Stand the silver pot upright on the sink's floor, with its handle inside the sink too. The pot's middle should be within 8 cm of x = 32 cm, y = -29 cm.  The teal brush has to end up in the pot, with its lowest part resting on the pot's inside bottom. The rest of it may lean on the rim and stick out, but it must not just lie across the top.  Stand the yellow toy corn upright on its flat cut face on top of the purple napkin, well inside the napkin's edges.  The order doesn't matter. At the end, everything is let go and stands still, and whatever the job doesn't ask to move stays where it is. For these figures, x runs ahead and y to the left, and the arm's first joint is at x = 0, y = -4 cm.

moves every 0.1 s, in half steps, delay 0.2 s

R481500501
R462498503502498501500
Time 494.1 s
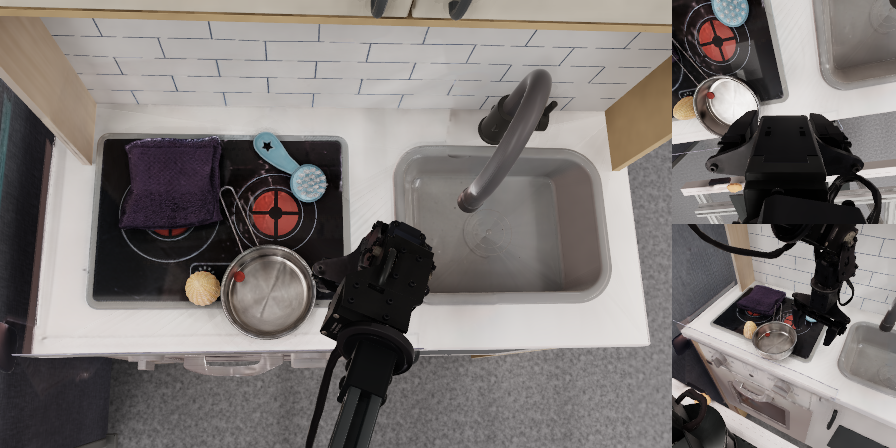C575 R519650269494600502402494519056

R450500501500474500500
R446498499501454498500
R442500499501434498500
R437504499500420496500
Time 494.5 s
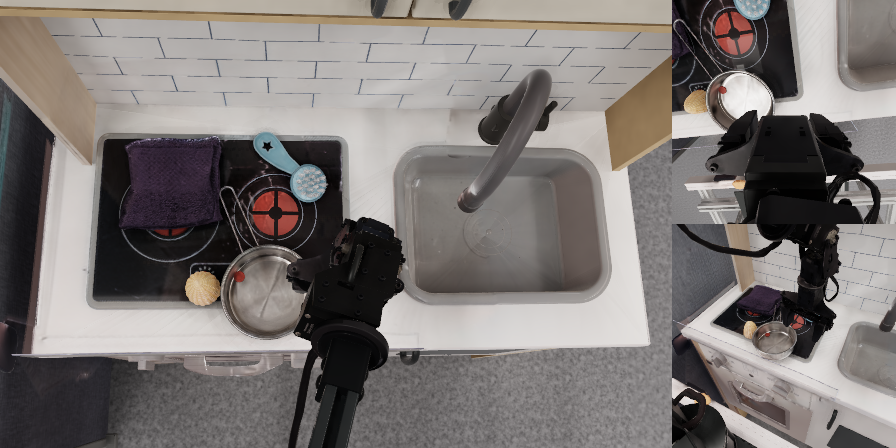C575 R513651270494600500401494510056

R436506505500416496500
R436504510502414496500
R438504511502416496500
R436506510502416496500
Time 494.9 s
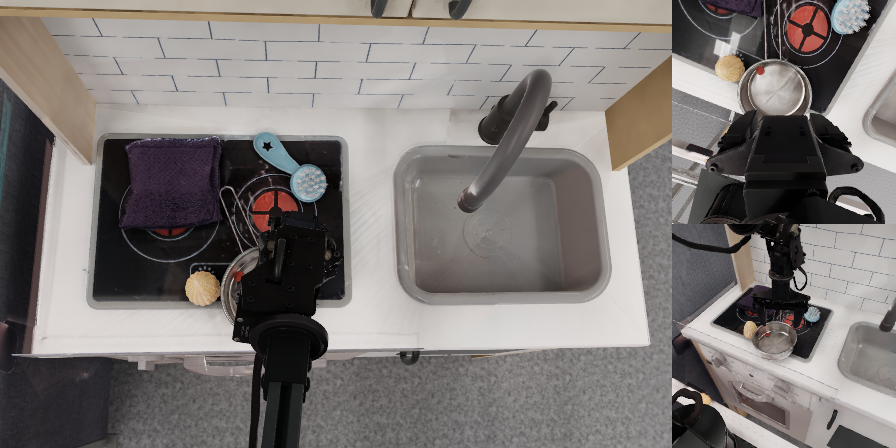C575 R501651271497600498412496453056

R437506508502424496500
R438504506502434496500
R445508505503458499500
R450512505502478501500
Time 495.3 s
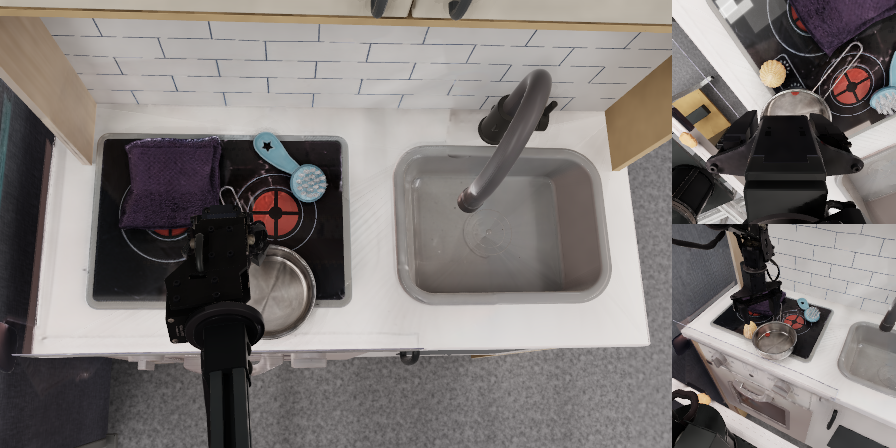C575 R490652273501600498451498413056

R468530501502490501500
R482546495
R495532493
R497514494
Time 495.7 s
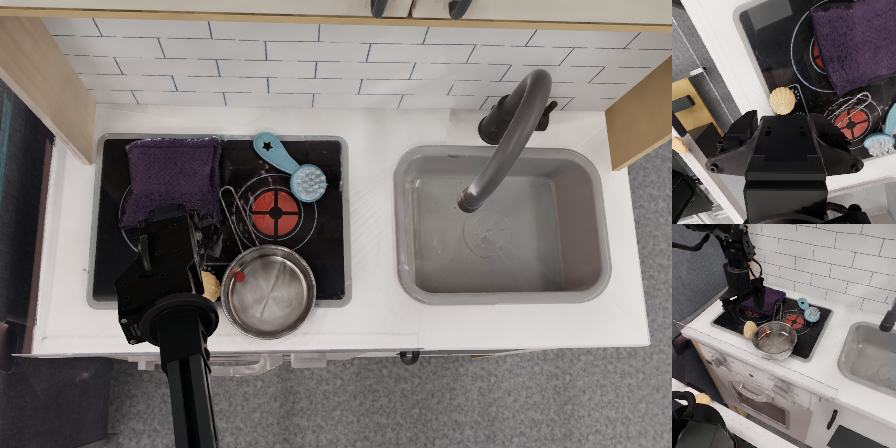C575 R482656274501600501466501406056

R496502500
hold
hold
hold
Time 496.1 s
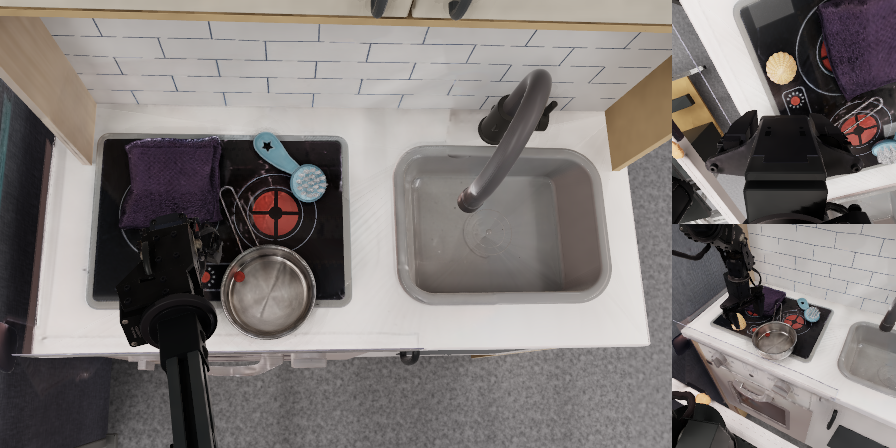C575 R482659273501600499467500406056

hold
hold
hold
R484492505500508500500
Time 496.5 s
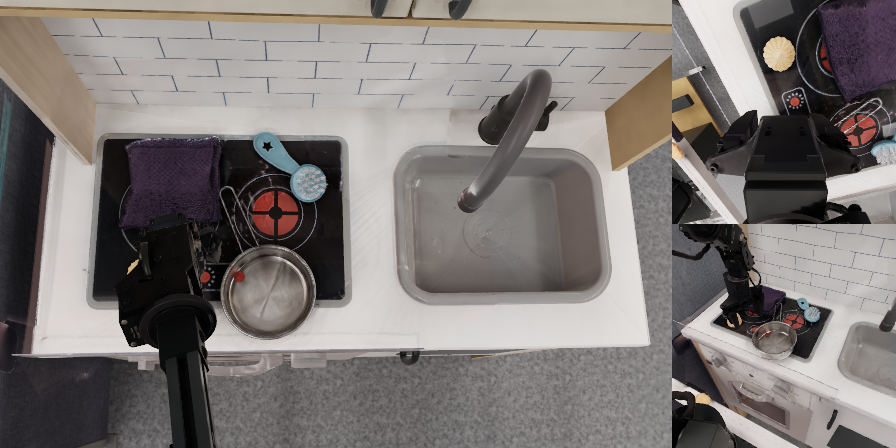C575 R481659274501600500467500406056

R471484512500516500500
R453480516500532500500
R444478516498550499500
R448482513498534499500
R455484513498516499500
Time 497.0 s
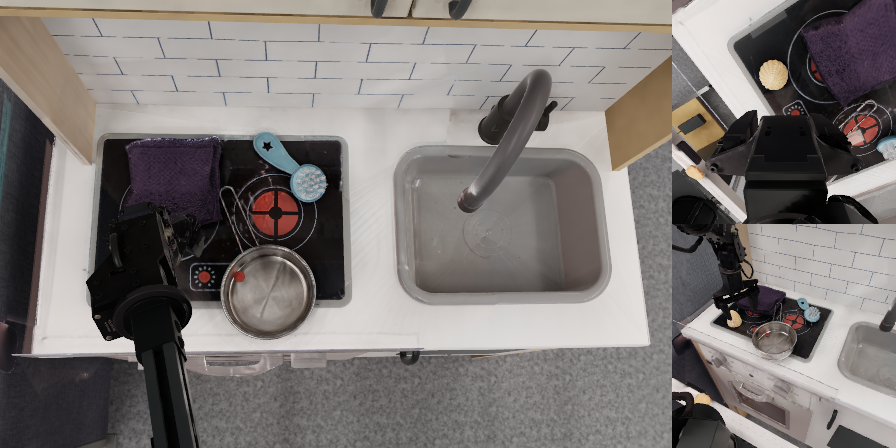C575 R474656275500600500447501415056

R475508505499508497500
R489534499
R498526499
R501510498
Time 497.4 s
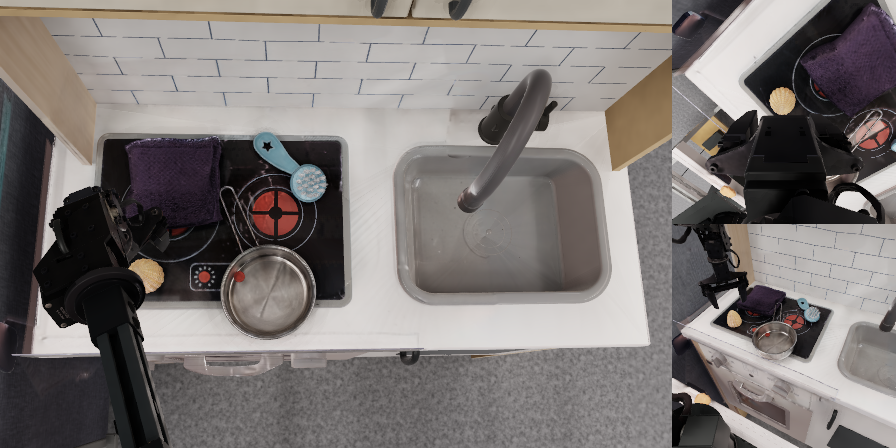C575 R467656277500600499437500423056

hold
hold
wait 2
R501522498
R501542494
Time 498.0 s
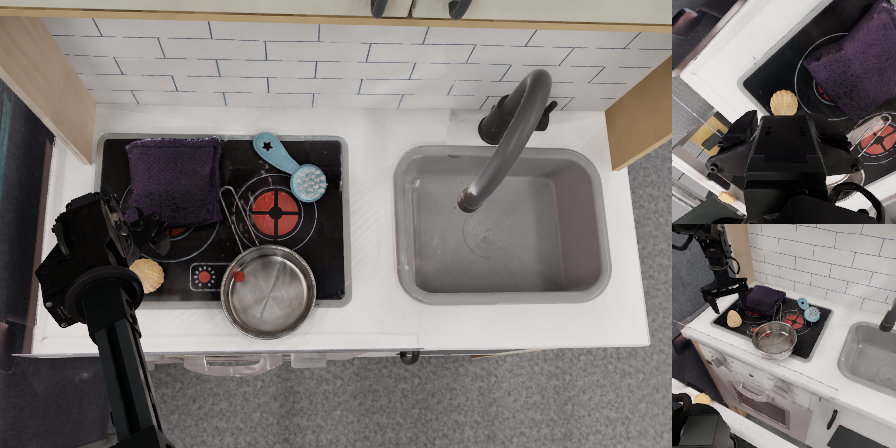C575 R466658276501600499437500423056

R503548490
R501542494
R502530496
R501524498
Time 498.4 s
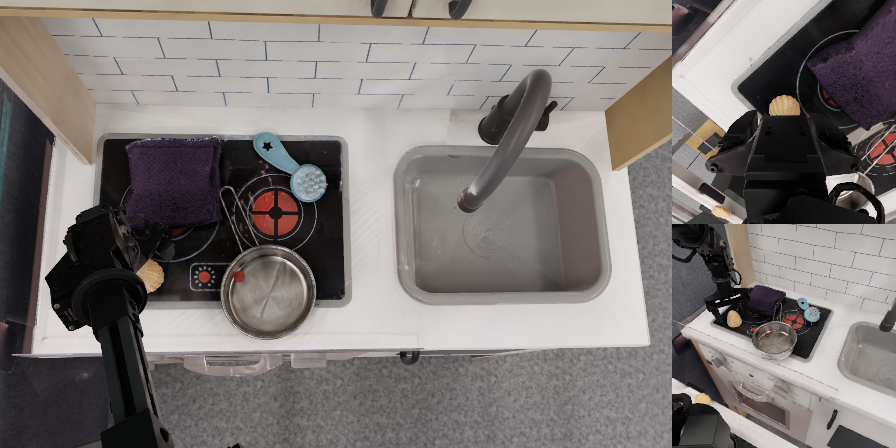C575 R467666276501600500437501422056

R498514499499500502460
R499506497499500502460
R501500498500500500460
R500500500500500500468
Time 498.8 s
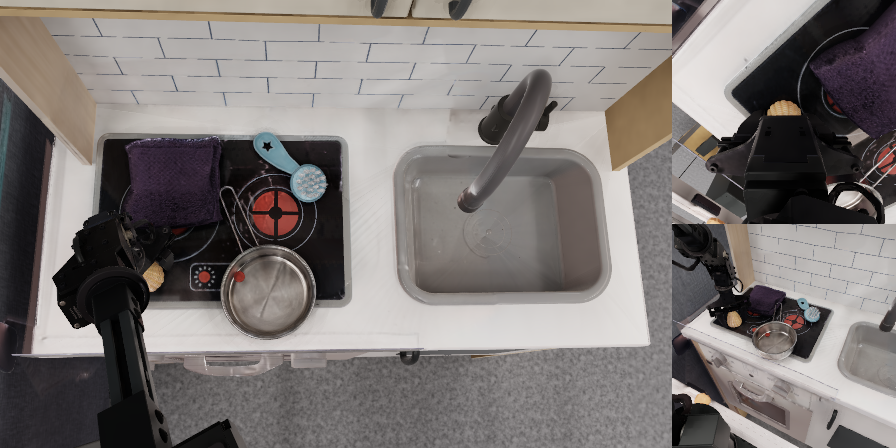C575 R467670276502600500437501423037

R498500499499500502468
R501500498499500502468
R504468505
R506438510
R512428533
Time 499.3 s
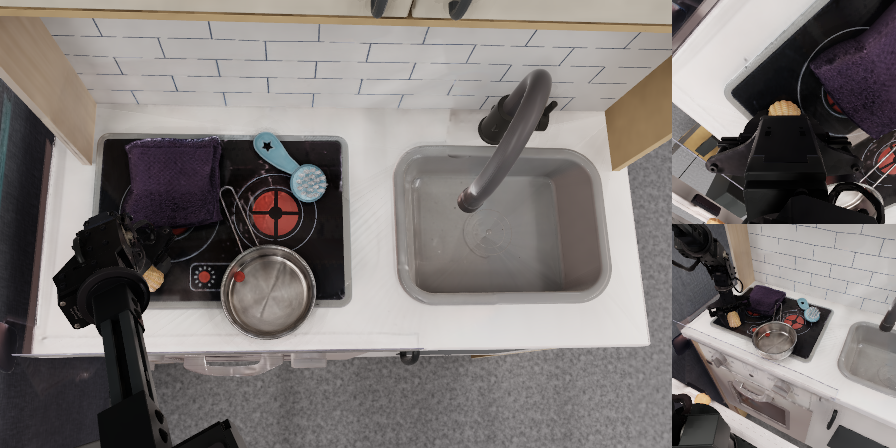C575 R467670276502600499437501423032

R511424560505504503490
R522450588504514502490
R526472610504518502490
R526486597500514500490
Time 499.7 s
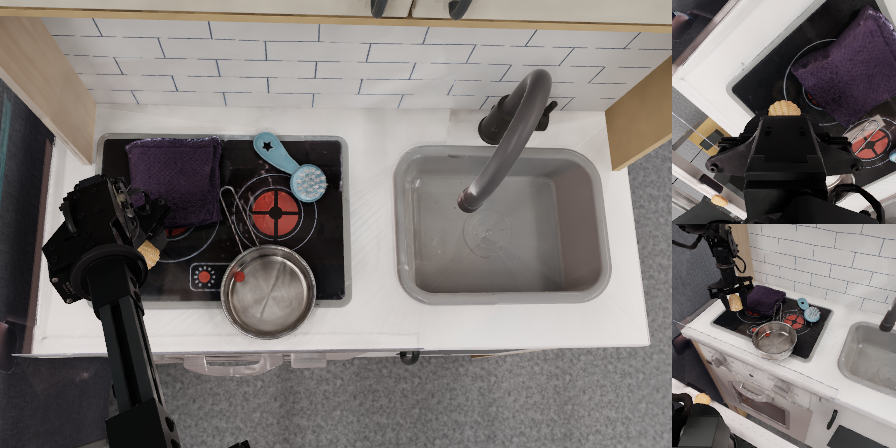C575 R467657283501600499436500423032

R527492573496508498490
R516510542
R512532520
R508524506
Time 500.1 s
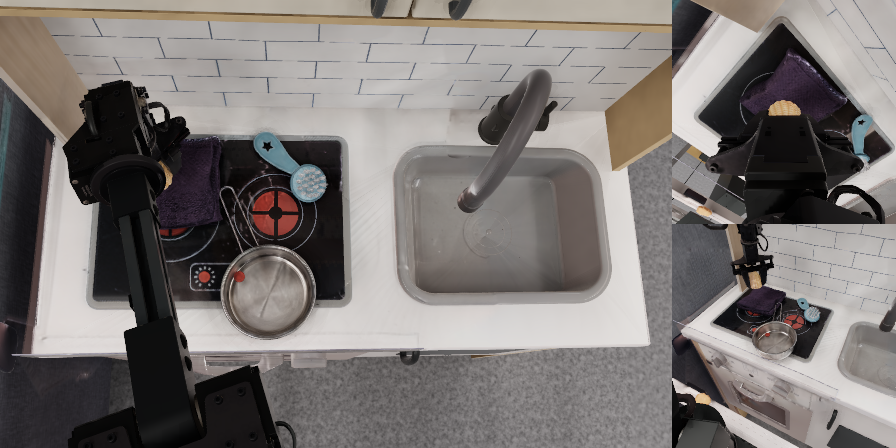C575 R470654299500600500430500428032

R507506504
R507498504
R507498504
R507498504
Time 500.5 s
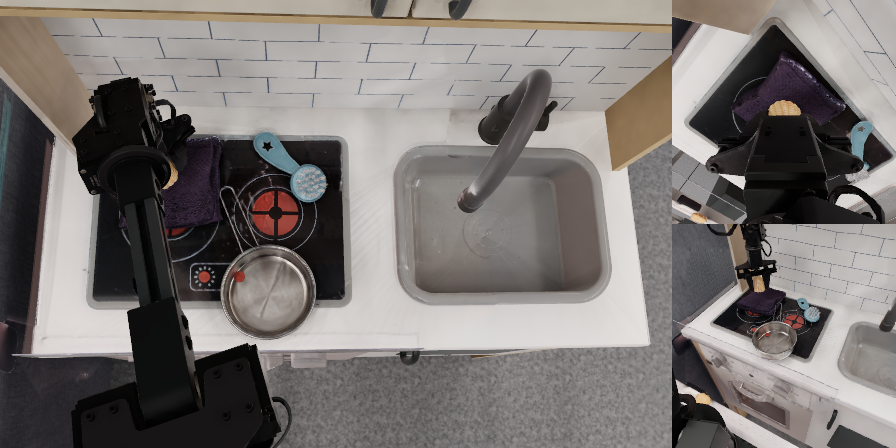C575 R471658301501600499430500428032

R505498503
hold
hold
hold
hold
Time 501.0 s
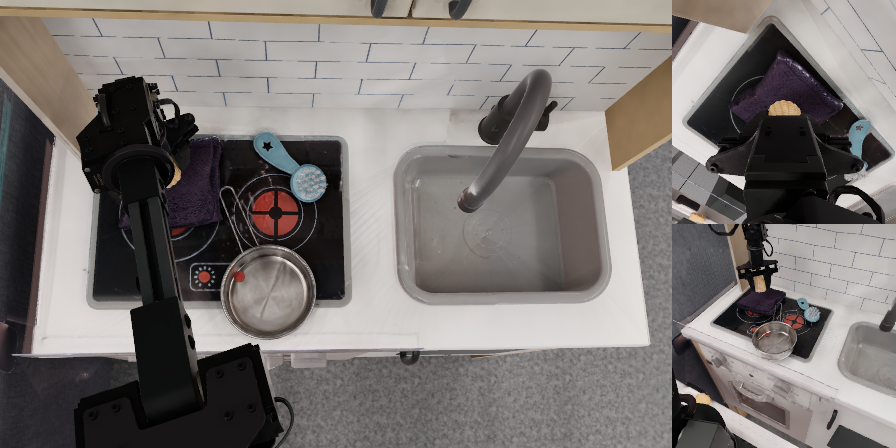C575 R472658301501600499430500429032

R501516498
R500530496
R498534495
R498532495
R495522497
R495518497
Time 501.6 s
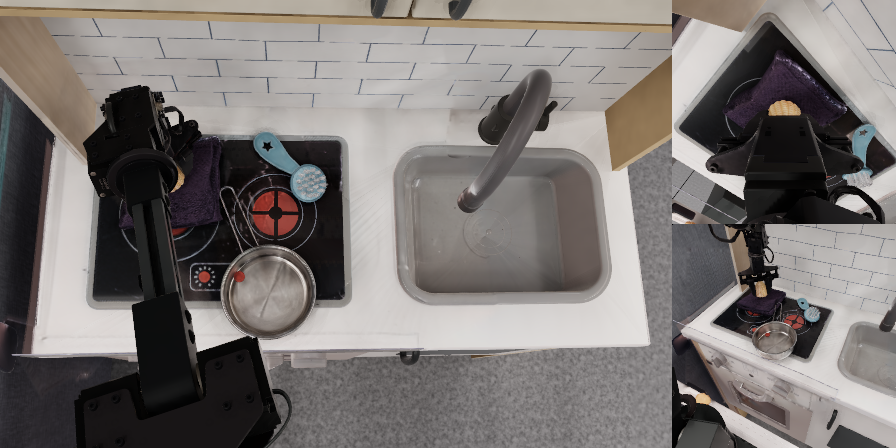C575 R472662301501600499430500429032

R495512497499498502516
R497508496500498500516
R497506496500500500513
R495504497
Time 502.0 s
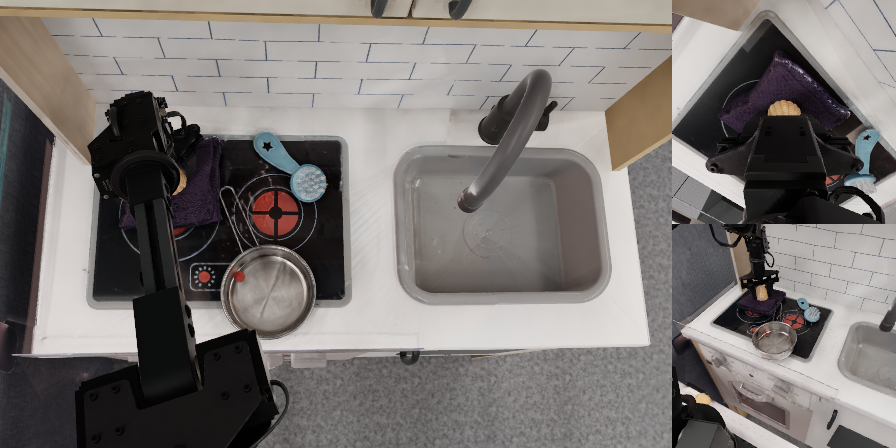C575 R472664301501600500430500428040

R495502497
R496504498
hold
hold
hold
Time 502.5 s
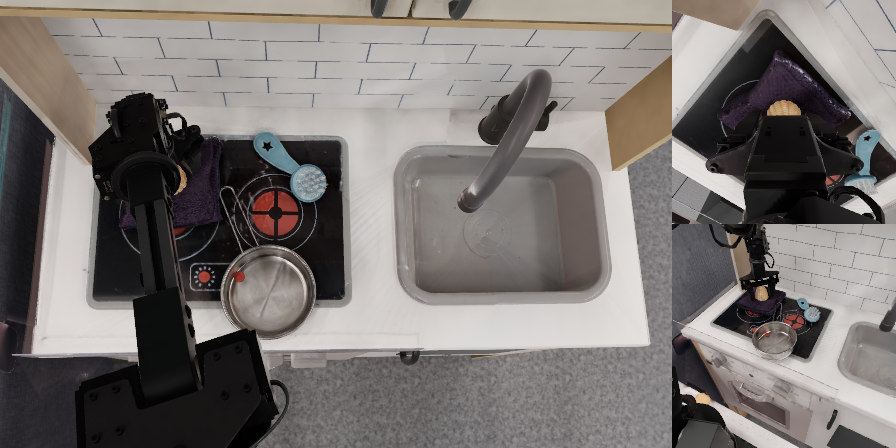C575 R472665301501600500430501428047

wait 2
R502472501
R504444502
R522420505
R537402510
R556428518
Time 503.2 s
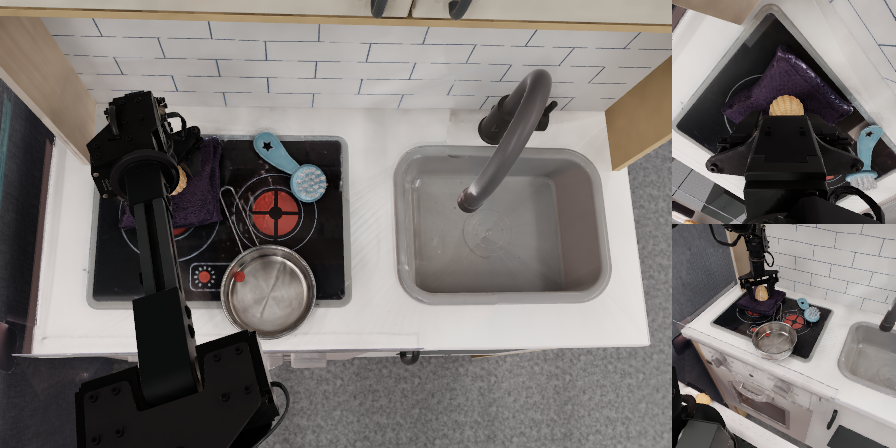C575 R473662300502600497431499428047

R564460520
R578506527
R592534539
R591542538
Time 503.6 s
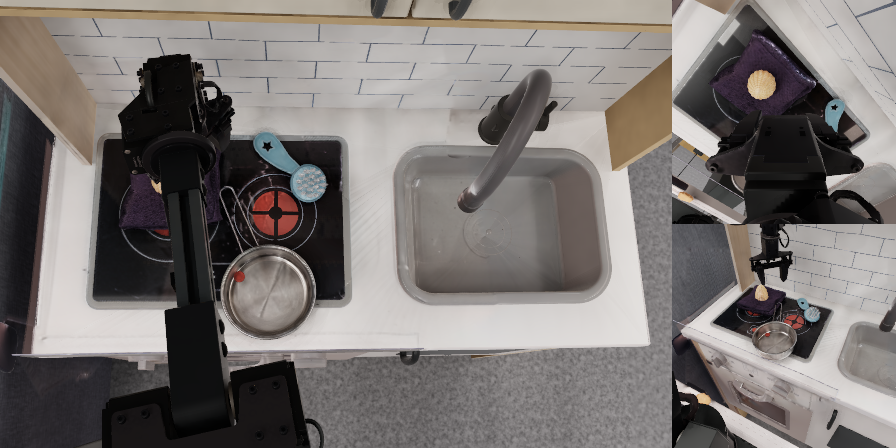C575 R483651303501600499431500427047

R581544535
R548538521
R523540508
R506524501
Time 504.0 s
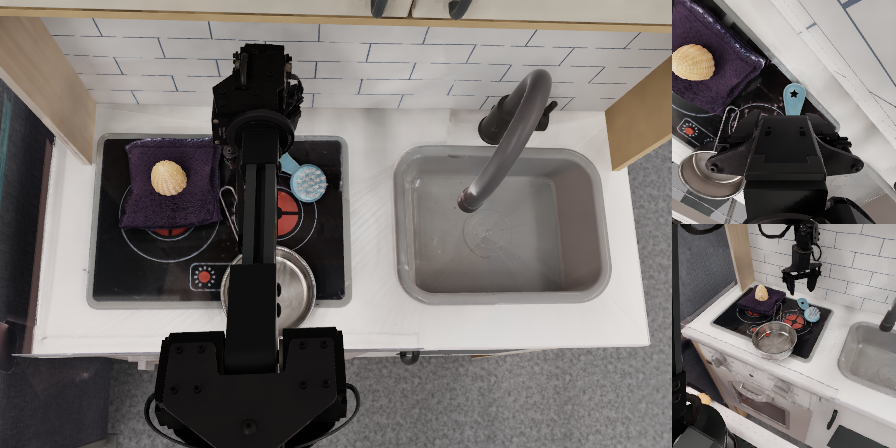C575 R498659310501600498430500428047

R504510497
hold
hold
hold
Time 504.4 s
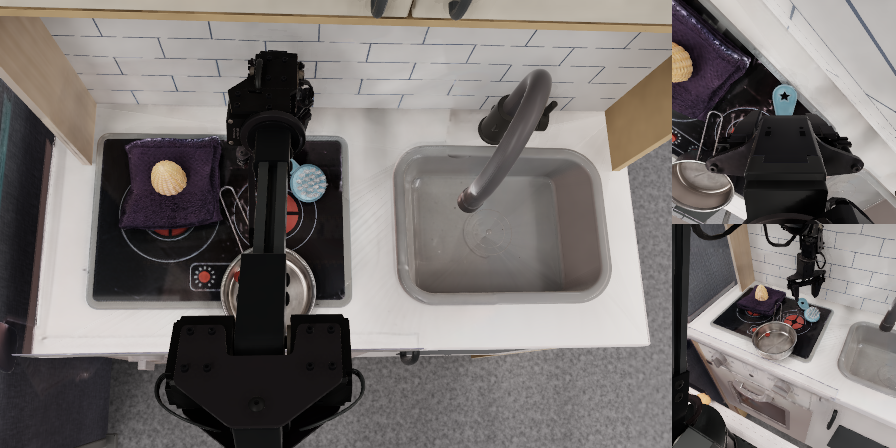C575 R500663311501600499430500428047

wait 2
R497516501
R496536500
R493542496
R493540496
R492528498
R492520498
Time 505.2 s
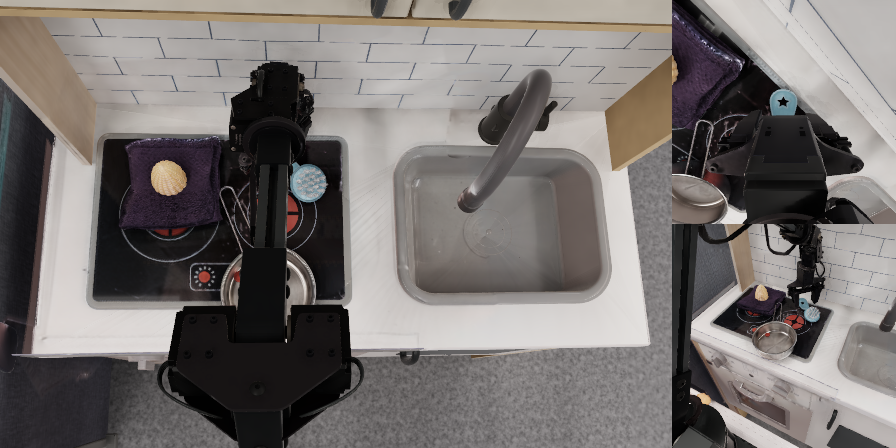C575 R500668311502600500430501428047

R494512499498500499460
R495508497498500499460
R494506499498498499467
R496506500497498501474
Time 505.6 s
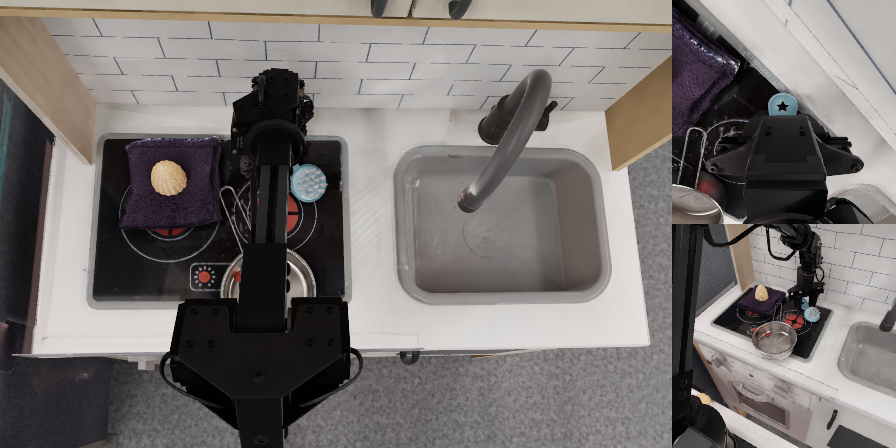C575 R500671311502600500430501429030

R495508497497500501474
R495508497498500499474
R496506498
R496504498
R496504500
R496504498
R498504499
R496504498
R498504499
hold
R500470500
R502438501
R496424478
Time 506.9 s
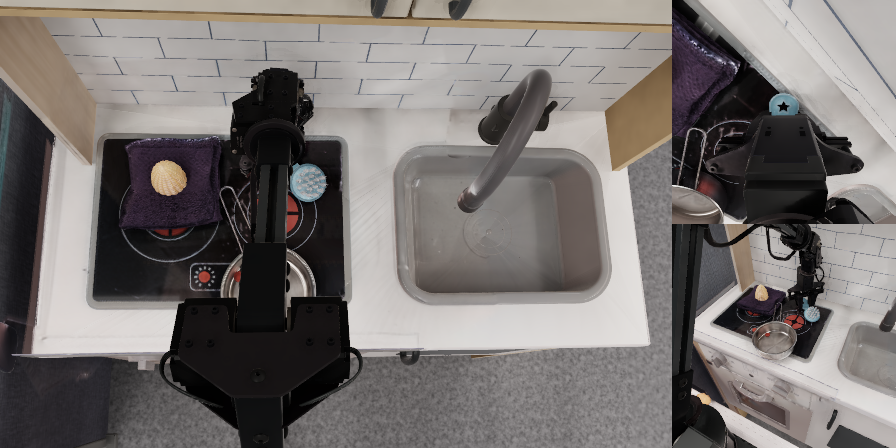C575 R500671311502600500430501428026

R494416461506500501490
R492410437519498515490
R489416422529496526490
R491424418538498536490
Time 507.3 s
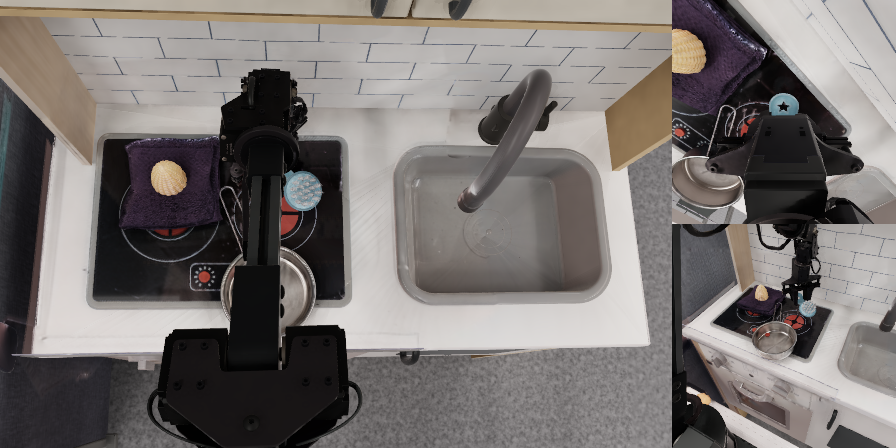C575 R498663304500600497432498427026

R492426419546498542490
R497434424540500536490
R498440431532502530490
R498458447522504518490
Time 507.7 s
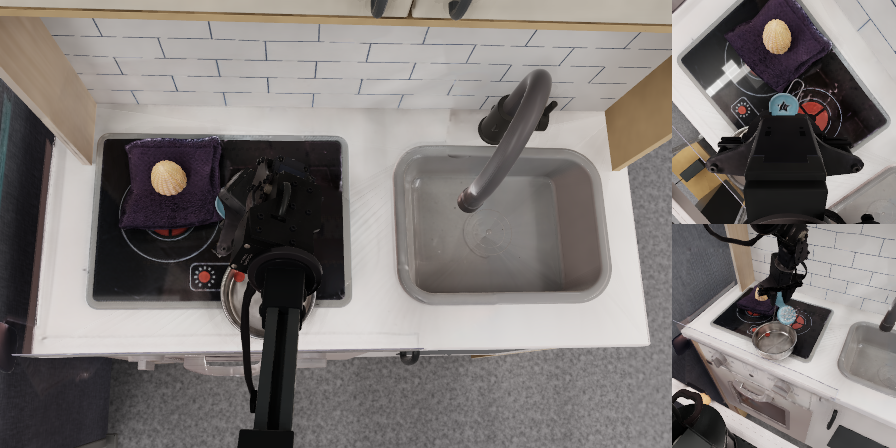C575 R492653287472594517438496422026

R500476457512506506490
R499504477509504500490
R502526492509504500490
R504514497
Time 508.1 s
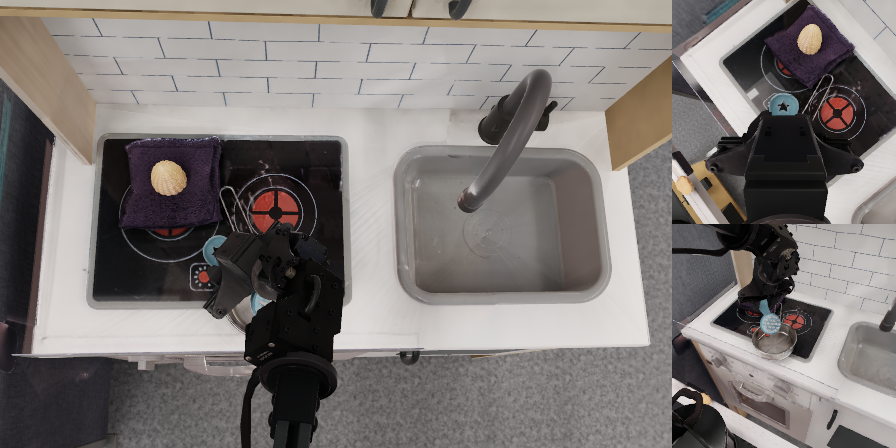C575 R491649276461589526438496421026

R504498500
R504488505
R507490504
R506488505
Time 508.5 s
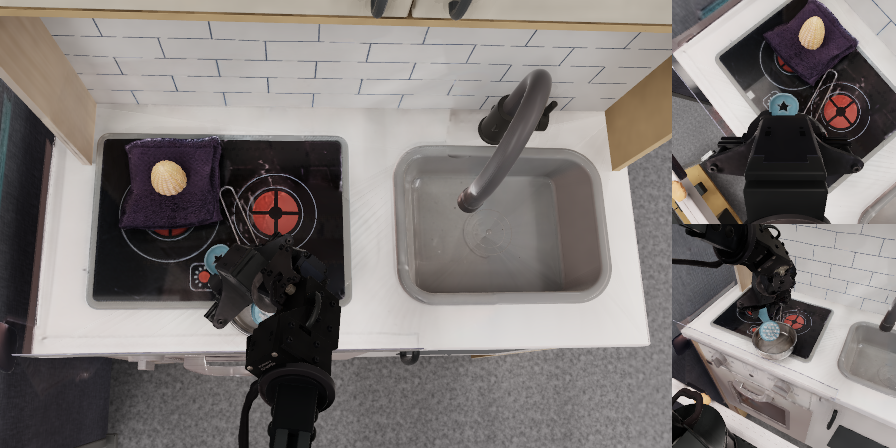C575 R490652275461588528438498422026

R504490505
R504490502
R504492502
R502496501
hold
R502496501
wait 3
R504524502
R507548499
R505552496
R499550493493500501490
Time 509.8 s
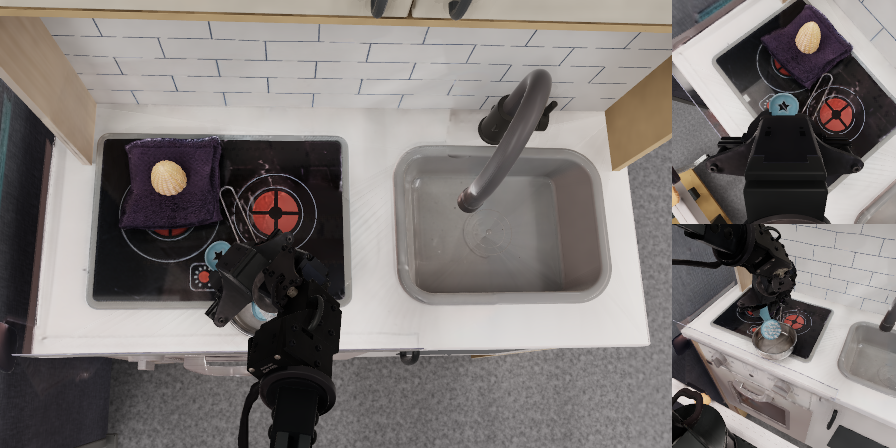C575 R491653276461587532438501421026

R497536496
R497530494
R496520495496500500515
R497514496496500500515
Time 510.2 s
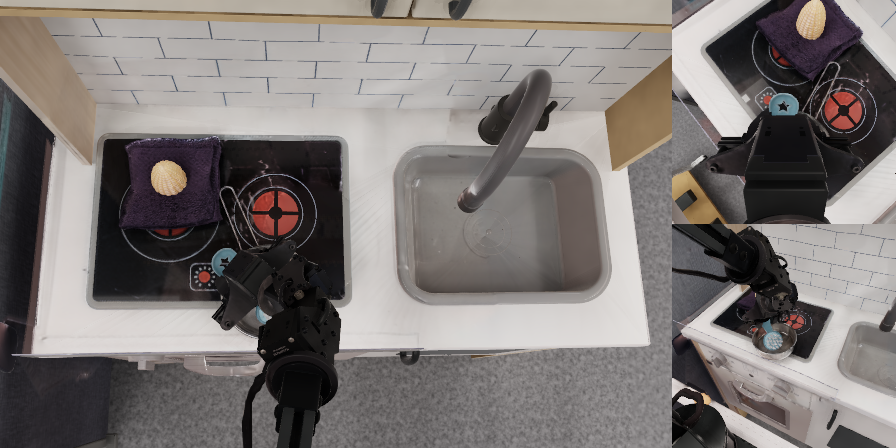C575 R491661276461587531438500422026

R499510497496500498512
R497508496
R497508496
R497508496
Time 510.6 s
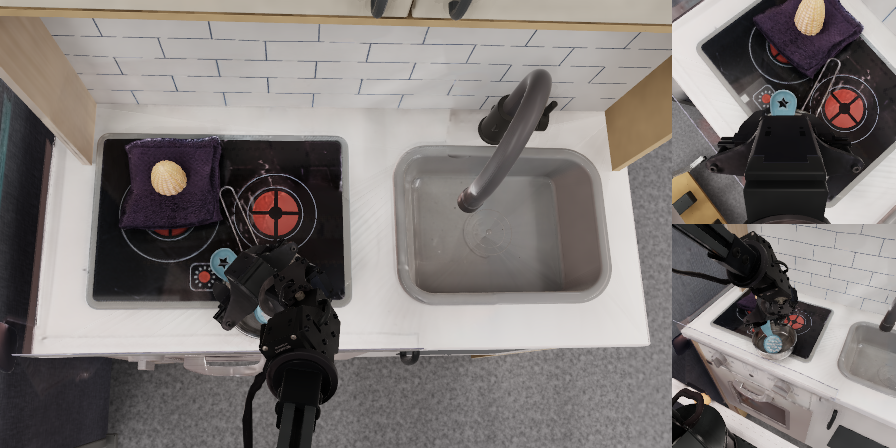C575 R491662276462587532437500423040

R497506496
R497504496
hold
hold
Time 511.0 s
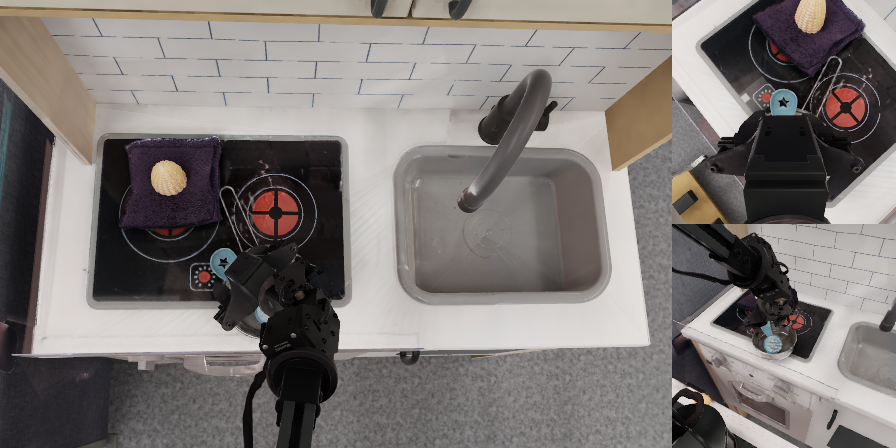C575 R491663276462587531437500423040

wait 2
R501472503
R502446505
R510448512501496498500
R520462517501494494500
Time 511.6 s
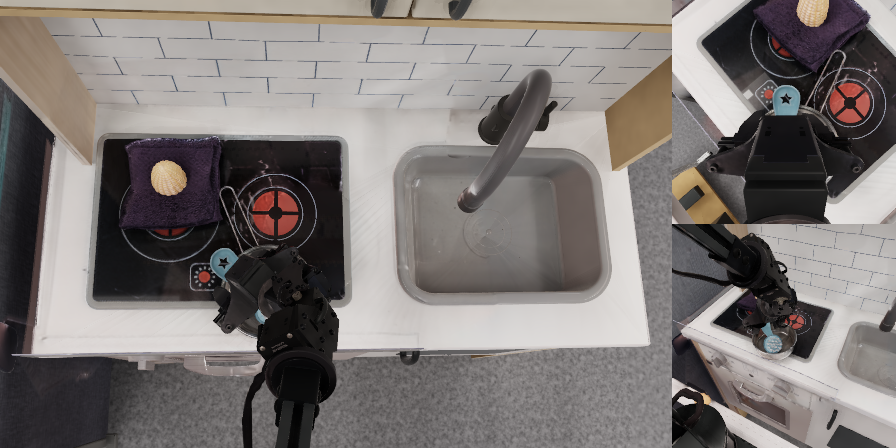C575 R492662275463588528436497423040

R527482514486484475487
R534492518473478457487
R534496522472476454491
R528504519470474453500
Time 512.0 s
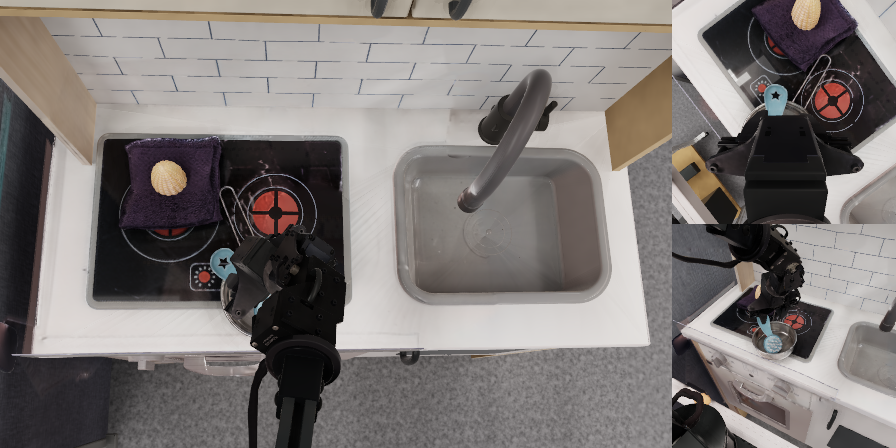C575 R496655277473594519442501418031

R529504518481482467500
R527506517490490484500
R520522508495496493500
R509540505
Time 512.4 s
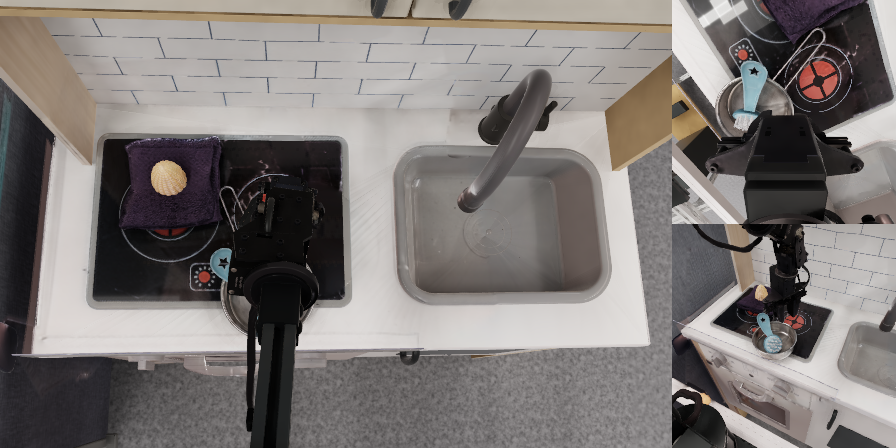C575 R502655282499600502455501411026

R504528500
R504508497
R504498500
R504498502
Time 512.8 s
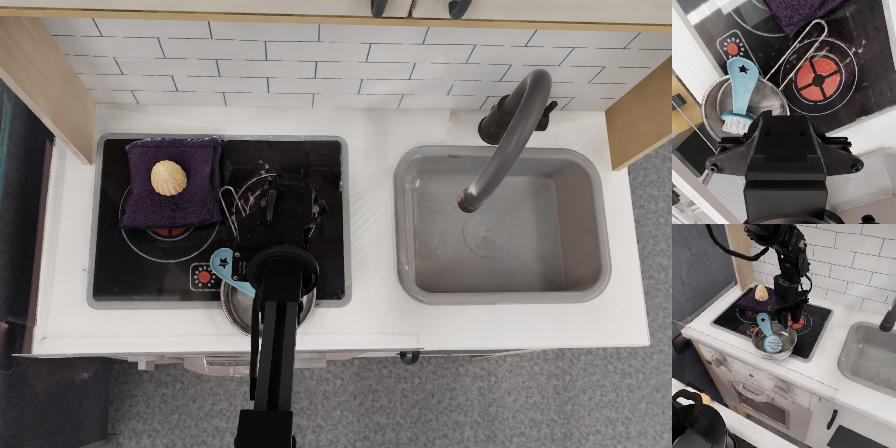C575 R503660282501600499456499410026

R504498502
R504498500
hold
R506512497
R510526494
R508530493
R505528496
R501520498
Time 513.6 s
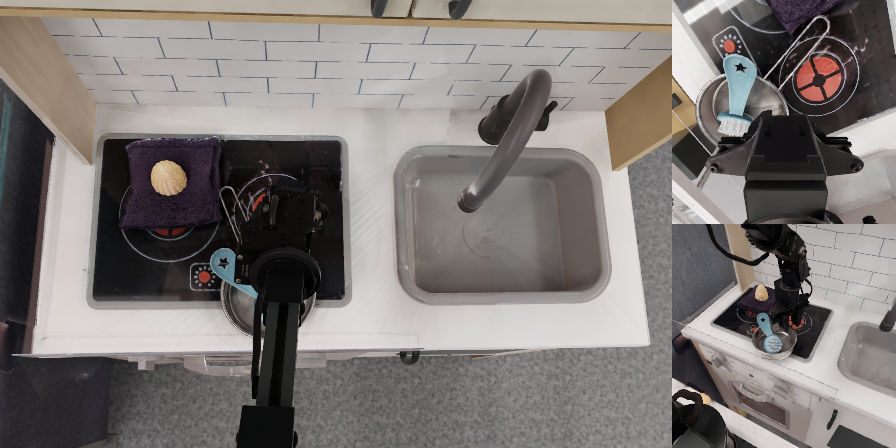C575 R504663282501600500457501410026

R502516496
R501510498500502500474
R501506498500502500474
R501502498500502500488
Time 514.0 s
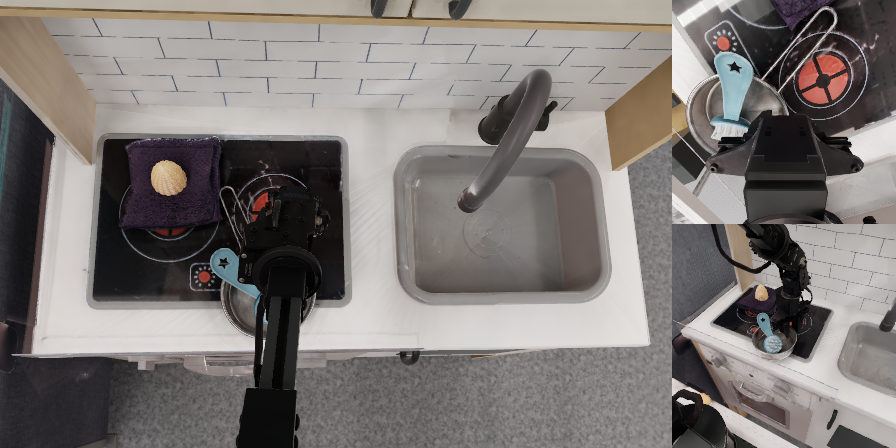C575 R504667282502600500457501410019

R501502498497500501493
R501502498497500501493
R501500498500500500493
R503476499
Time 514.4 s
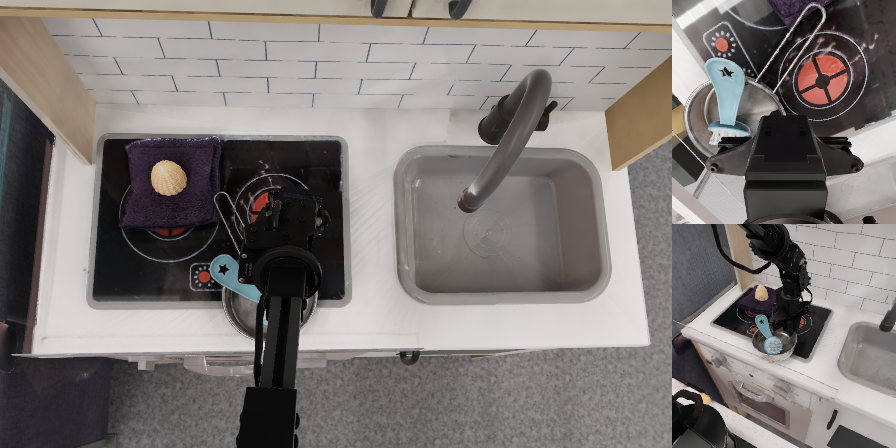C575 R504667282501600500456501410007

R504450502
R503448504
R504446509
R504468505
R504482505
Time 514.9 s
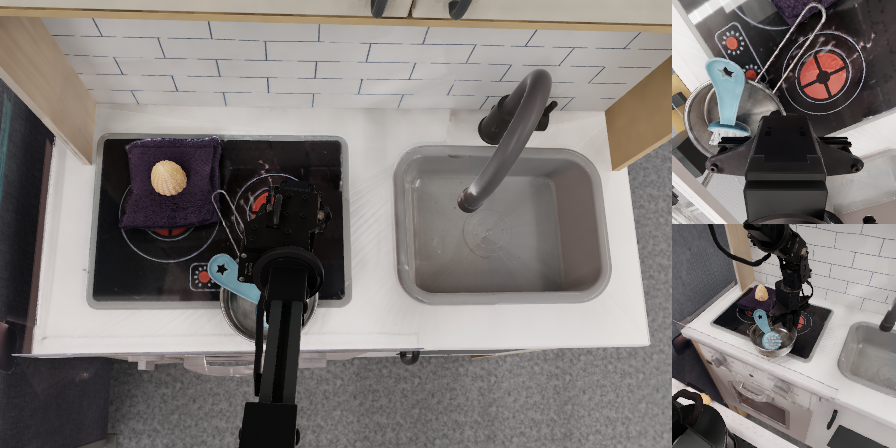C575 R504662281501600497456498410007

R503488504
R504488502
R504488502
R503488504
R501492503
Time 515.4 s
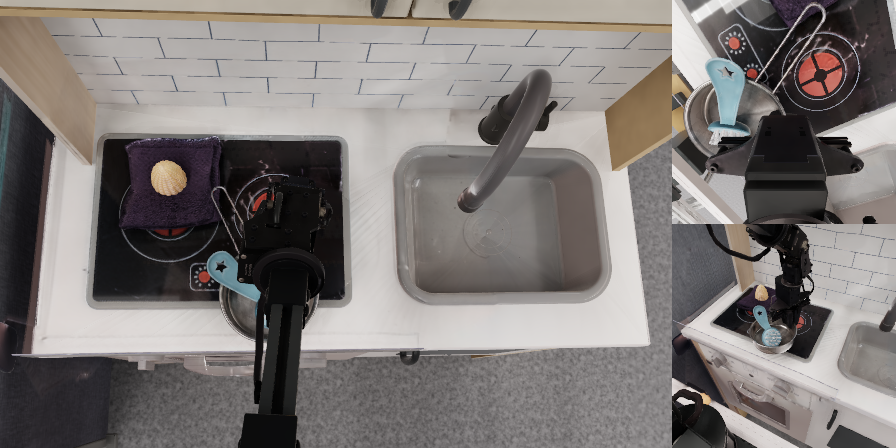C575 R504660282501600498456498410007

R502496501
hold
hold
hold
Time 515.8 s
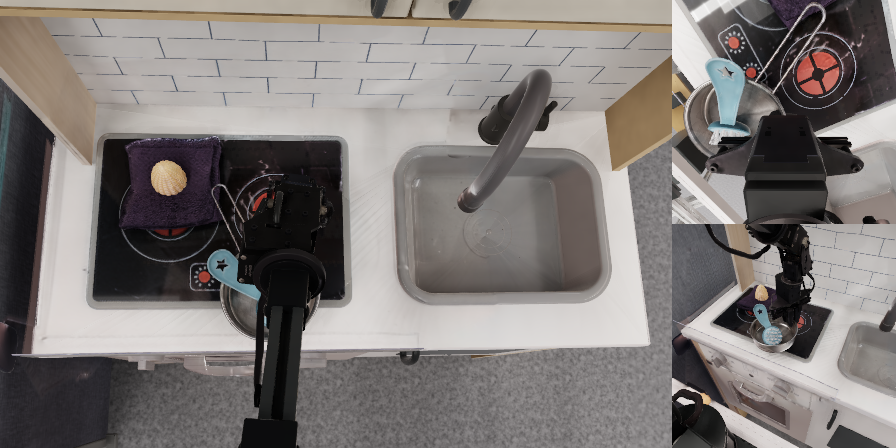C575 R505659282501600499456499410007

hold
R517504489
R534506477
R562508463500512500493
R580512451498522499493
R589510454500538500493
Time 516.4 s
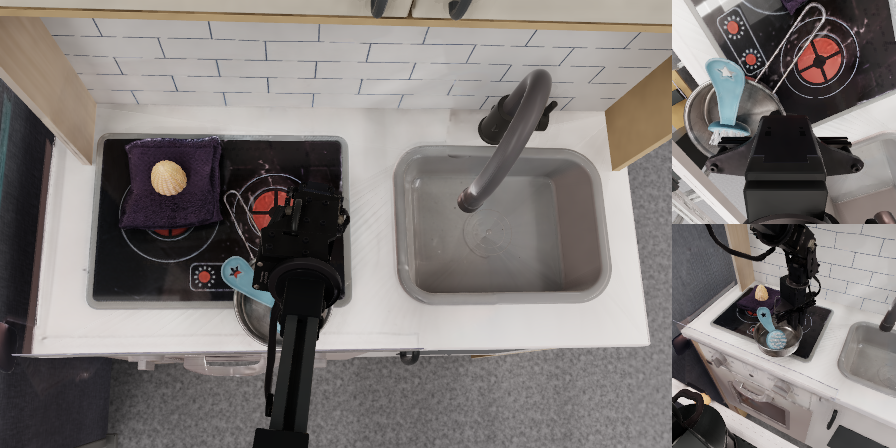C575 R509659279501600498455499411007

R588510456502548501493
R588510465503556499493
R585512472500562500493
R581512479500562500493
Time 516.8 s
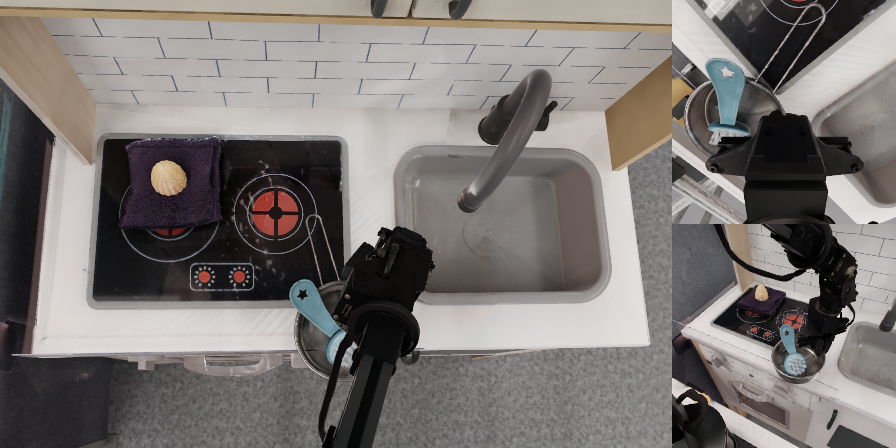C575 R527660270500600498433498425007

R579510483500562500493
R580510490500564500493
R581510497500564500493
R580510503499564502493
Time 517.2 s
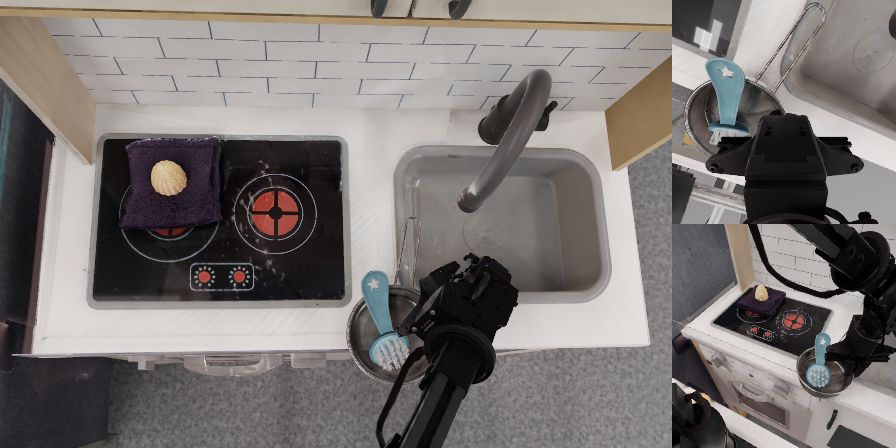C575 R543660265500600499407500463007

R578510507499564502493
R578510516498560504493
R577508525498558504493
R573508538499544502493
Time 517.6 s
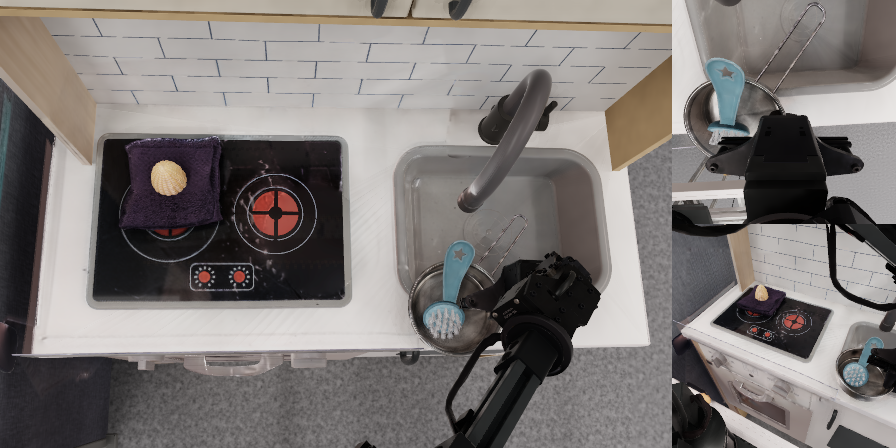C575 R559660266501600500400501510007

R564510547497532501493
R541518560497516501493
R523528568
R489554560
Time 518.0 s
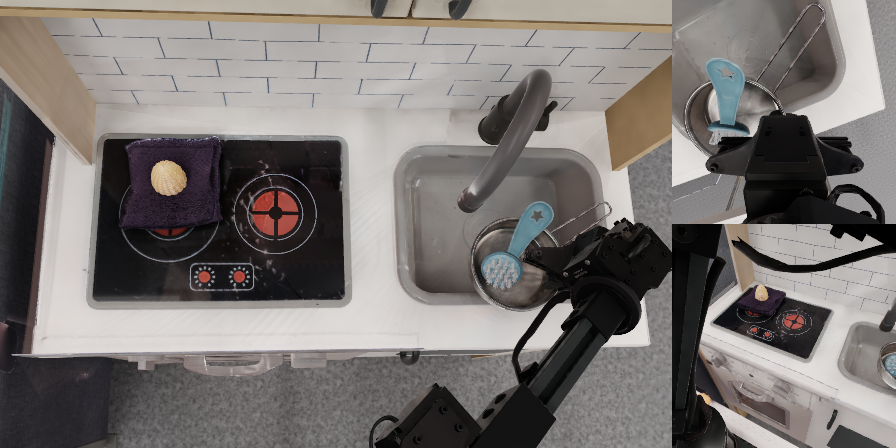C575 R573659274501600500408501540007

R459578553
R455590535
R459594519
R474578507
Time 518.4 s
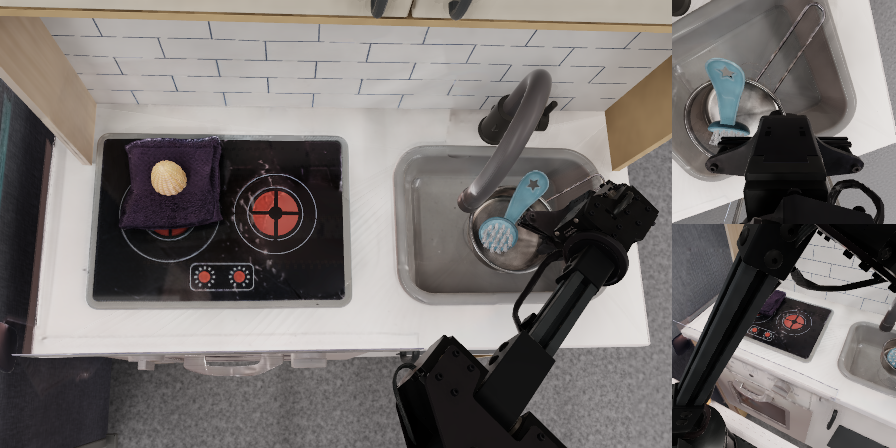C575 R572668284501600499409501541007

R486562502
R489544503
R489534503
R489526503501498503516
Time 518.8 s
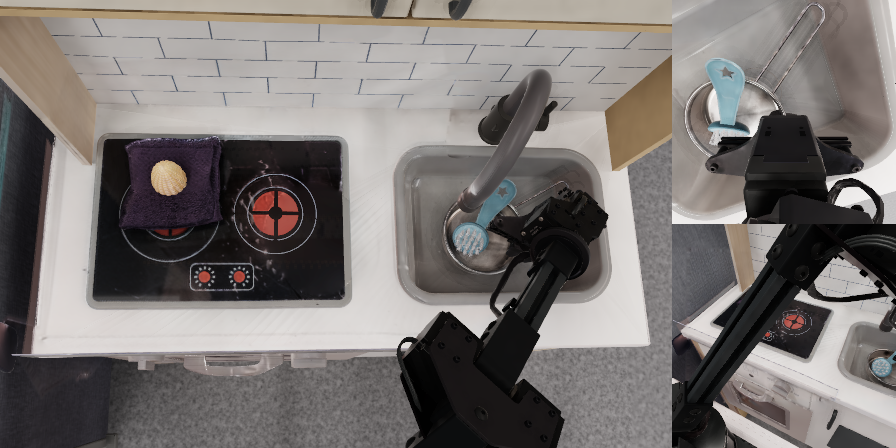C575 R569680285501600498409501541007

R489518503501500503516
R492514503499500502512
R492514503
R492514503
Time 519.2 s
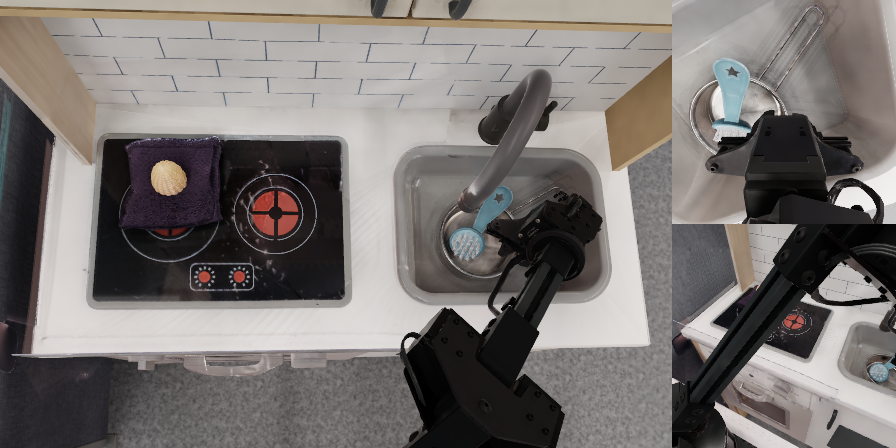C575 R569682285501600498409501541021

R490514502
R492510503
R494506503
R495504502
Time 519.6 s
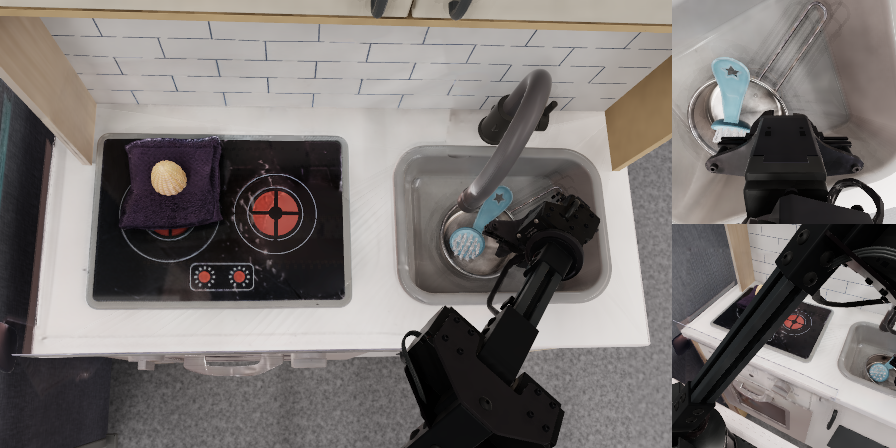C575 R569683285500600498409501541022

hold
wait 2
R504466500
R506432501
R509394496
